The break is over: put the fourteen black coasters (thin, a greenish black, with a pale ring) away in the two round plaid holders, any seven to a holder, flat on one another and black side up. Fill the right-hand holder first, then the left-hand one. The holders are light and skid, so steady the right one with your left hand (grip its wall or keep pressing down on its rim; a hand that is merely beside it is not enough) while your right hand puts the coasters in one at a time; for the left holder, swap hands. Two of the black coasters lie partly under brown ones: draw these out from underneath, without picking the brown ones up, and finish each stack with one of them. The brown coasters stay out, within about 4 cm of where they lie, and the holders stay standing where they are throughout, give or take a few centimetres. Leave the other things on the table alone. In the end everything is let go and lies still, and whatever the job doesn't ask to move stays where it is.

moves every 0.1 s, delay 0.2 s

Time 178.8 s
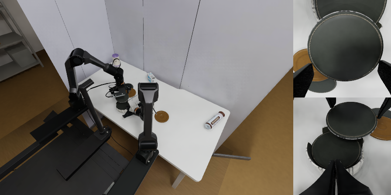C548 R464710413438548562571500571000 L452704440493598516405498468098

L501500491502506499490
L501500491502506499490
L501500492502505499490
L500500495502504499490
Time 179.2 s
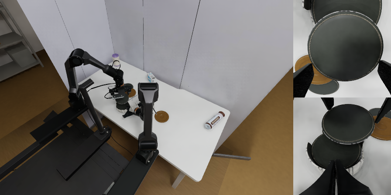C548 R464710413438548562571500571000 L452704437493598518403498474098

L500500498
hold
hold
hold
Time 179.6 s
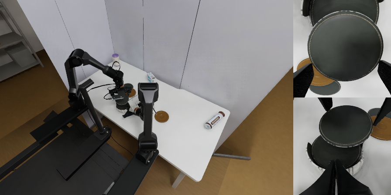C548 R464710413438548562571500571000 L453705436494598519403498477098

L501503495502501499490
L501508492504501499490
L502511488505501500490
L503514487506500500490
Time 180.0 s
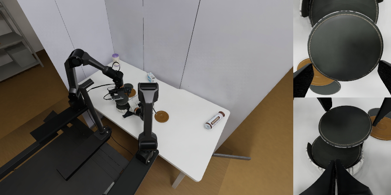C548 R464710413438548562571500571000 L452705435494598521403499478098

L502513487504500501490
L502510487
L501507489
L501506490
